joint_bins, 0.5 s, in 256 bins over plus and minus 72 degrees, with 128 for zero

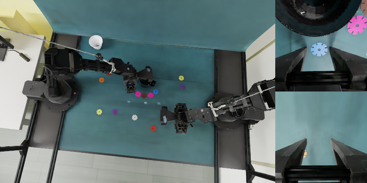R joints 19 -3 44 -2 44 16, -84 -195 42, 1 8 -100, 100 6 1, 42. L joints 15 21 16 -1 54 3, 102 84 14, -1 1 -100, -98 -21 1, 41. Camera -217 17 1048, 26 2 -97, 11 -99 1

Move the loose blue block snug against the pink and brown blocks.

143 129 129 130 132 104 168 128 128 128 128 128 128 164
